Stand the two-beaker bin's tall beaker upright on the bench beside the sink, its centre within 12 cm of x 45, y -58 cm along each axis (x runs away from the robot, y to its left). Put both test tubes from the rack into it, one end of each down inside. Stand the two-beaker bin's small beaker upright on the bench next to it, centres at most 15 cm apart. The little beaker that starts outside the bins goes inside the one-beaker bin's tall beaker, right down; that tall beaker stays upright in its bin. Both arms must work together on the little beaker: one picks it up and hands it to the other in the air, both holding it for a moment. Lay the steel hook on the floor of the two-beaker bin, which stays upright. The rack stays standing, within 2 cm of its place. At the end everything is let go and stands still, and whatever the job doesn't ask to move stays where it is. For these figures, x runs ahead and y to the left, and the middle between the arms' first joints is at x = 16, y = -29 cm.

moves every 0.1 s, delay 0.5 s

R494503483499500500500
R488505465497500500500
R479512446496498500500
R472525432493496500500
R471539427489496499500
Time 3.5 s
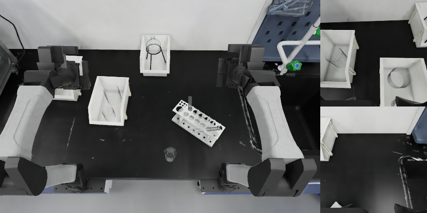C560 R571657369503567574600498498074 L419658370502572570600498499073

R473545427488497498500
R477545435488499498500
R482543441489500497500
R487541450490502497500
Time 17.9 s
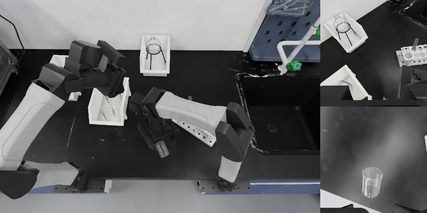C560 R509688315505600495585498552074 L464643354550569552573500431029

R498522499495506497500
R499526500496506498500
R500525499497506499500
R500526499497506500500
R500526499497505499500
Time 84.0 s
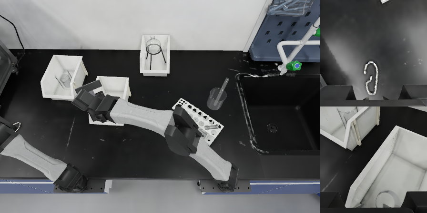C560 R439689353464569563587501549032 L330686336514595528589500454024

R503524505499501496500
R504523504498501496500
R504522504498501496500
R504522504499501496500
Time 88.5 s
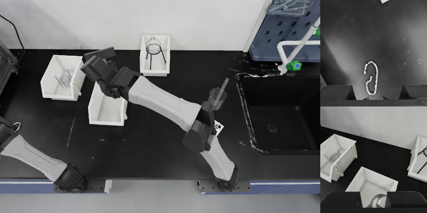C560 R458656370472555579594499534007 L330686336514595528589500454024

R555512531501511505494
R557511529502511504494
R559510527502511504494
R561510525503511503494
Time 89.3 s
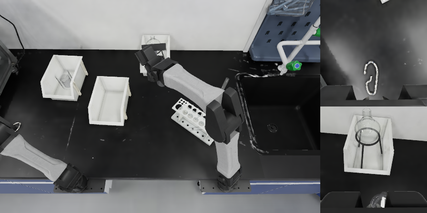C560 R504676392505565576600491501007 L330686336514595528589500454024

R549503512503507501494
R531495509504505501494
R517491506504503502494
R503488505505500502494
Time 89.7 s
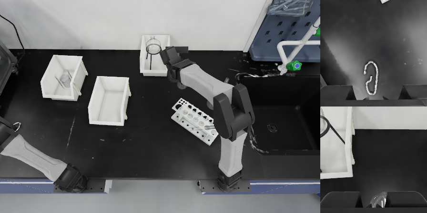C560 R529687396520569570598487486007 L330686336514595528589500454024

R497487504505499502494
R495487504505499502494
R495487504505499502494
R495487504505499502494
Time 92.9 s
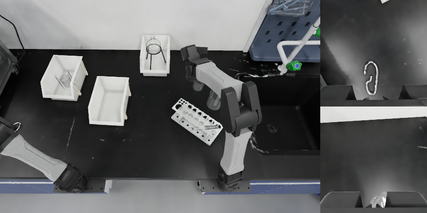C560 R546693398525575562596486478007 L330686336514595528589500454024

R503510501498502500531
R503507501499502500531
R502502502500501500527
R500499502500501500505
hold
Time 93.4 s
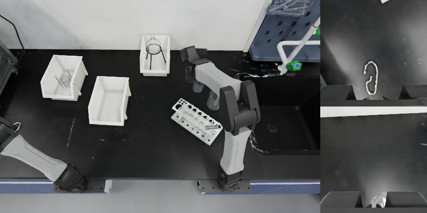C560 R546695398525576560596485478007 L330686336514595528589500454024

hold
hold
hold
hold
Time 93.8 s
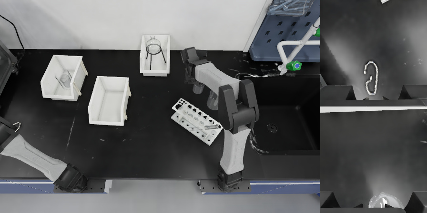C560 R547697398526577558596485478038 L330686336514595528589500454024

hold
hold
hold
R500491499 L502509503
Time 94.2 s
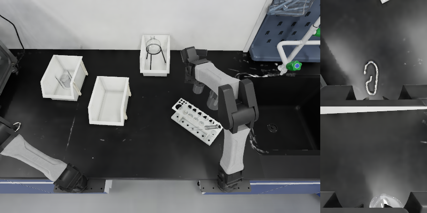C560 R547697398526577559596485477037 L330686336514595528589500454024

R500481499 L504517506
R499469498 L507531510
R498462495 L508539515501500500500
R498468493 L504529516
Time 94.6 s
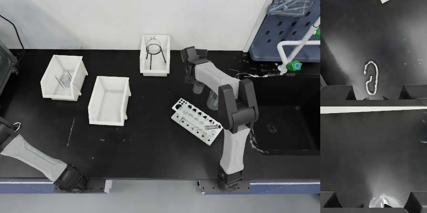C560 R547697398526577558596485477037 L330686336514595528589500454024

R499466483500500500538 L500522519503500504500
R500461474501500500538 L497520519503500505500
R500457473502500500525 L499520516503500503500
R499453472504499500500 L501518514502500502500
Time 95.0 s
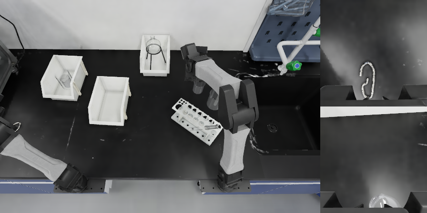C560 R547692399526577558596485477037 L333693335517595526589496455024

R500458473504499500500 L501514512
R501465474503499500500 L501514510
R501475478 L503513509
R502480480 L503511508
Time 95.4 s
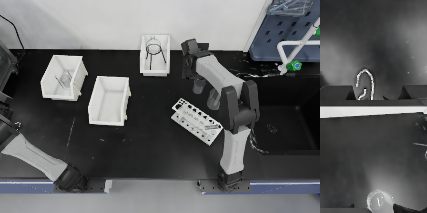C560 R547687395527579555596484477073 L334700338517595526589497454024

R501484481 L503510507
R501486481 L503509507
R500488484 L504512506
R500490486 L504515506
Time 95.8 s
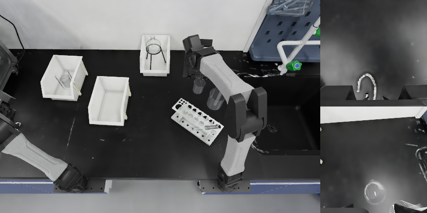C560 R548677390527578557596485476074 L334703340515595527589499455024

R499493488 L504514506
R499494488 L502513506
R499494489 L501515505
R499494489 L502515505
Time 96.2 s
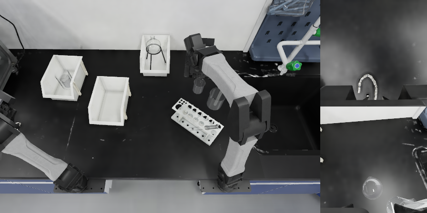C560 R548674388527578557596485476074 L334703340515595527589499455024

R499494491 L503513504
R500495495 L503510504
R501498499 L503509504
L503508504
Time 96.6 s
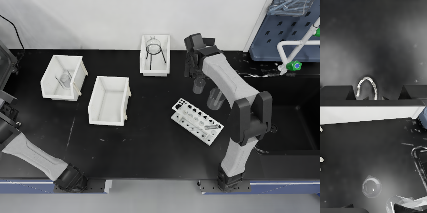C560 R548674387527578557596485476074 L334705341514595527589500455024

R500503500 L504508503
R500502500 L504508503
L502505502
L500502501
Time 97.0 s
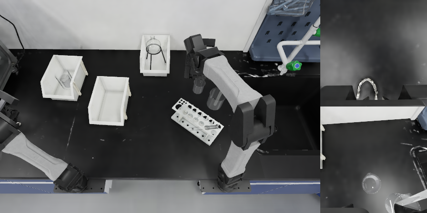C560 R548672384526577558596485477074 L334706341514595528589500455024

hold
hold
L499500501501500500476
L499500501501500500476
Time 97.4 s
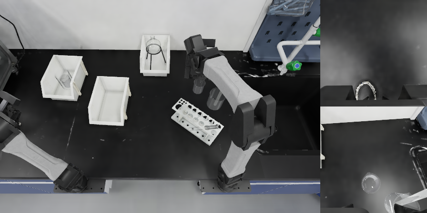C560 R548672384526577558596484477074 L335708342515595527589499454024

L500500501501500500489
hold
hold
hold
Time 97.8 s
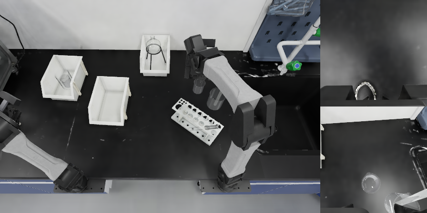C560 R548672384526577558596484477074 L335708342515595527589499455018

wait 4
R513490489500501500500 L503474494
R527479477499502500500 L506448488501501500496
R544466467501504500500 L510430487501499500496
R558456462503506501500 L510415488500498501496
R565455468508507502500 L524418490499494501496
R565461474512506503500 L542429492498491499496
R565480474510504502500 L561437496497489498496
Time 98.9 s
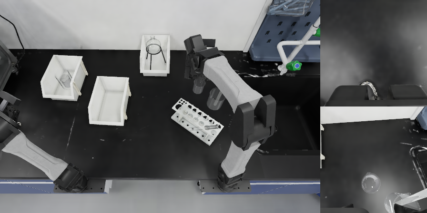C560 R548671383527577558596484477074 L335708342516595527589498455005

R564491476509503502500 L571440503496488498496
R564498475508502501500 L573442509497487499496
R565499475508502501500 L571444508498485501496
R565495474508502500500 L568445507499484502496
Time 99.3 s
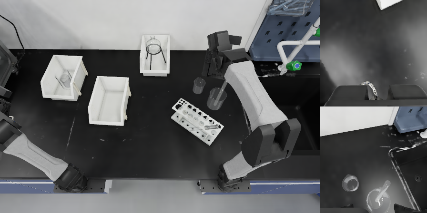C560 R566657374532572562593489465074 L337691341515594529590499457005

R565490475508502499500 L565445508501482504496
R558487479507502499500 L563448513503482504496
R551487482505502499500 L561449517506481505496
R535493486503501500500 L561461518505480504496
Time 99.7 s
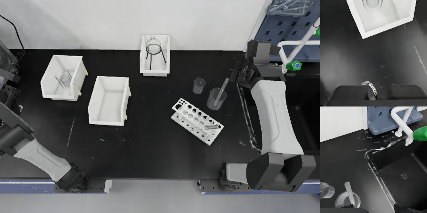C560 R589655362539568562587494451074 L356675347515594531593498463005

R524496490501501500500 L562473519503479503496
R512496498 L563488524502479502496
R506496503501497500500 L562500530502479502496
R504496504501496500500 L561509531503479502496
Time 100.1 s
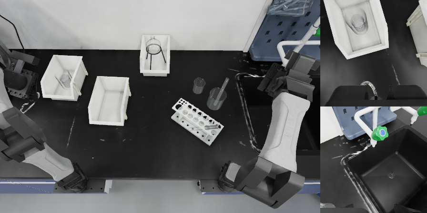C560 R611655350547566559579497439074 L379663355512593534596499471005

R504496504501497499500 L561519532503480502496
R504496504501497499500 L557530529502482502496
R504496504501497499500 L555534528502483501496
R504495504 L544531523502486502496
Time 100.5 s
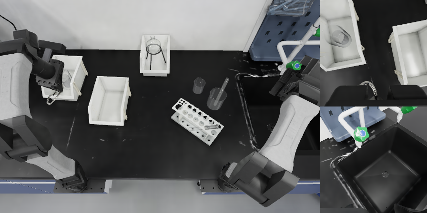C560 R618655345550566556576498435074 L404659363510593534598497479005

R503495504 L535527520502488502496
R501494503 L520513512503492503496
R501496502 L509502505502495503496
R501497501 L500494503503496503496
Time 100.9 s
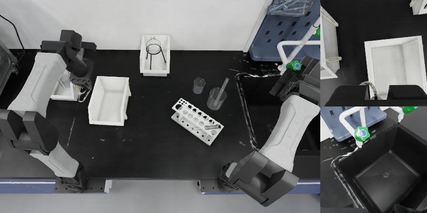C560 R618655345549566557577499436074 L428668370508594532599495488005

R501498501 L495492503503496503496
R501498501 L494492503503497504496
L494492503503497504496
L494492503503497504496
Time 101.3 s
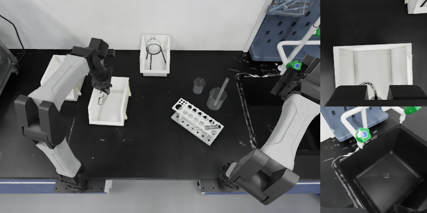C560 R619654346548566558578499437074 L442679373507595529600494493005

L494492503503498504496
L495493503503498503496
L497493502503499502496
L499493502
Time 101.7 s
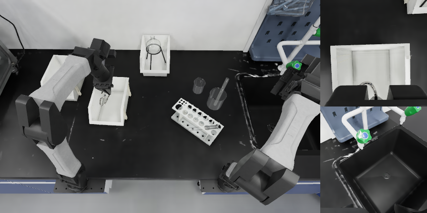C560 R619654346548565559578499437074 L443679372508596529600494494005

L500493502
L501493501
L501494501
L501496499
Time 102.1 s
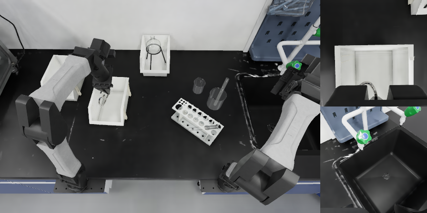C560 R619654346548565559578499437074 L441679373504595530600497496005

L500496499
L500497499
L500497499
L500497499
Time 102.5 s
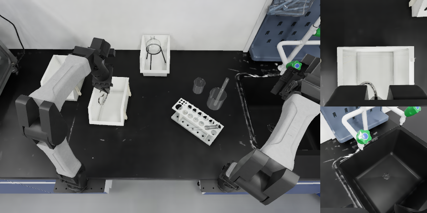C560 R619654346548565559578499437074 L441678374503595531600498497005

L500497499
L500498499
hold
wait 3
L503512507502500500496
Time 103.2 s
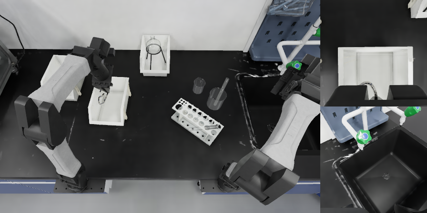C560 R619654346548565559578499437074 L441677374503595532600498497005

L505523515506500499496
L505538515505500499496
L505550511
L504551508
L504550509502500500496
L503548508
L503549506500500500496
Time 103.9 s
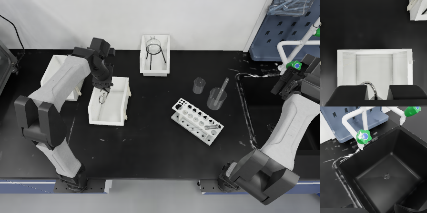C560 R619654346548565559578499437074 L441680375504594534600497496005

L501547503
L500545499497500501496
L500535496496500502496
L499526494495500502496
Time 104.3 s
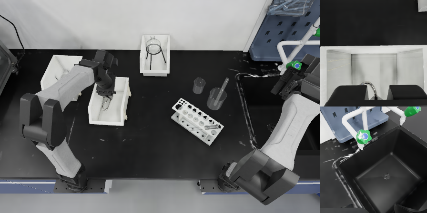C560 R619654346548565559578499437074 L442692375504594534600497496005

L499521495495500502496
L499521495496500502496
L499521495496500502496
L499521495495500502496
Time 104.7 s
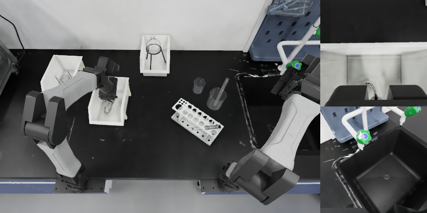C560 R619654346548565559578499437074 L442700375504594535600497496005

L499521495495500502518
L499521495496500502518
L499519495496500501517
L498513496
L499506500
L499502501
hold
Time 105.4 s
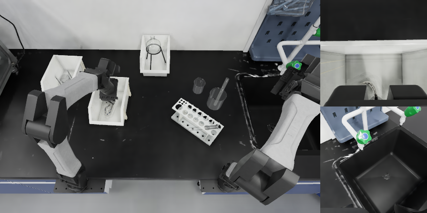C560 R619654346548565559578499437074 L442702375504594534600497496015

hold
hold
hold
hold
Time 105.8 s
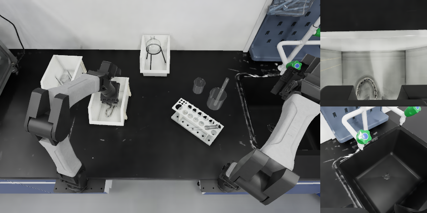C560 R619654346548565559578499437074 L442706373504595531600498496022

hold
L498477496
L497454492501499500500
L497439488500499501500
L497427487
L498422484501501500500
L498425477498503500500
L506426473498508499500
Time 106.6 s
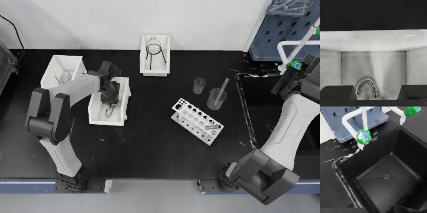C560 R619654346548565559578499437074 L442706373503595530600498496022

L515425471499513497500
L535428468502524494520
L551433466505532491520
L565445468507539490511
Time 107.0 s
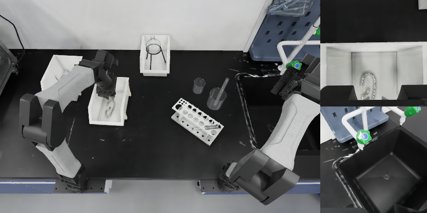C560 R619654346548565559578499437074 L442688373504594533600498496022

L572454472508542489500
L575463476509543489500
L576468479511543488500
L576478477510543489500
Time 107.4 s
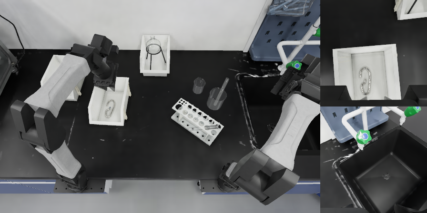C560 R619654346548565559578499437074 L448669371509593536599496485038

L577484478511543489500
L578486477512543488500
L578484476513543486500
L577484475514544485500
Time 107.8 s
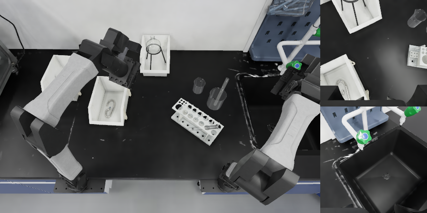C560 R619654346548565559578499437074 L471657365533587536585489448042

L577484475515544485500
L576488474515544485500
L575492473514544485500
L572498472513543485500
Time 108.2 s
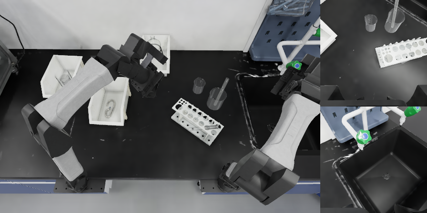C560 R619654346548565559578499437074 L494655356552582523556488418042

L570502472513542486500
L559507473510537489500
L551510475508532491500
L533510483505522494500
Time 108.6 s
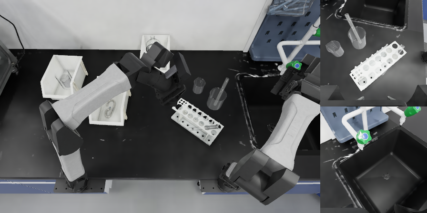C560 R619654346548565559578499437074 L516656347567574506517492402042

L520508490503514497500
L510500495502508497500
L507492497502506496500
L505489496501505496500
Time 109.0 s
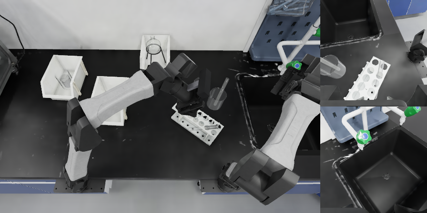C560 R619654346548565559578499437074 L536662339571569485480500402042

L505489496501504496500
L505489496501504496500
L505490496501504497500
L504491496501504497500
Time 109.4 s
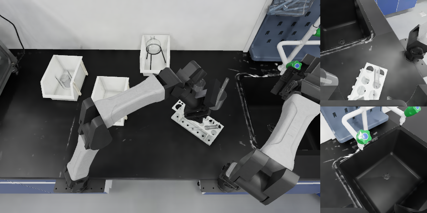C560 R619654346548565559578499437074 L542668337569569478469501405042

L502494496500503499500
L499501495
L498504496
L497505497
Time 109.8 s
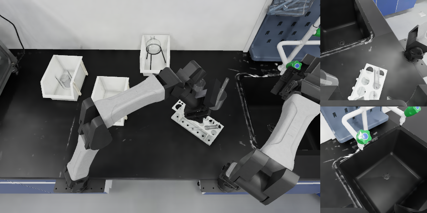C560 R619654346548565559578499437074 L542667336569569478468502405042

L497505498
L498503499
hold
hold
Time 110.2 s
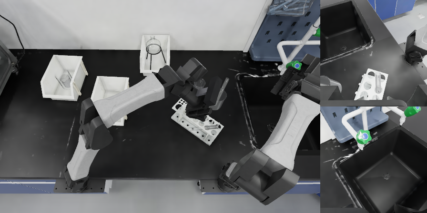C560 R619654346548565559578499437074 L544664336571566477465505406042

hold
hold
hold
hold
